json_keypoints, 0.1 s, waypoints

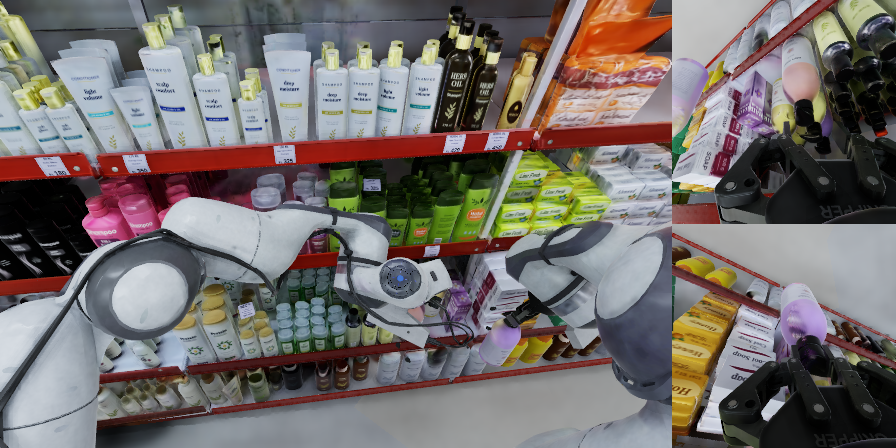R 365 -537 243, 24 11 -96, -42 91 0, 30. L 464 -314 243, 45 -35 -82, 61 79 0, 54. Camera -47 -44 982, 74 -9 -67, -12 -99 0
{"right": {"points": [336.6, -551.0, 358.9, 375.9, -560.0, 243.1, 354.6, -514.5, 243.3]}, "left": {"points": [409.3, -272.1, 341.3, 486.5, -284.9, 243.1, 441.0, -343.4, 242.9]}}

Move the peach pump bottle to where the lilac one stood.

{"right": {"points": [336.9, -550.8, 358.9, 369.2, -547.2, 243.0, 360.9, -529.0, 242.9]}, "left": {"points": [436.0, -292.4, 300.9, 512.8, -305.1, 202.3, 467.2, -364.0, 202.5]}}
